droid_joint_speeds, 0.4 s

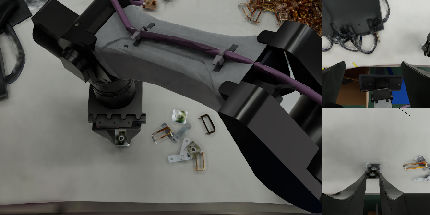R joints 54 125 95 -60 0 54, 208 73 22, -1 0 -100, -2 -100 0, 20. L joints 12 86 110 -88 5 9, 270 305 307, 44 0 -90, 2 -100 1, 87. Camera 0 -2 703, 35 2 -94, 0 -100 -2

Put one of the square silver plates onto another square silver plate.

[0.00, 0.00, -0.01, 0.01, 0.00, 0.00, 1.00, 0.00, 0.00, 0.00, 0.00, 0.00, 0.00, 0.00]
